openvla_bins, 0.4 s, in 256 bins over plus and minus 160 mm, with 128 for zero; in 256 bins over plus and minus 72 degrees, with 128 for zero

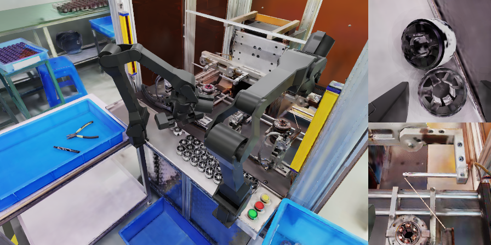R 377 -90 711, 52 15 84, 72 45 -52, 86. L -27 12 939, -14 49 86, 92 -25 30, 44. Camera 785, 0 -76 -65

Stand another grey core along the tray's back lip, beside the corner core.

128 128 128 128 128 128 255 128 132 131 128 128 128 132
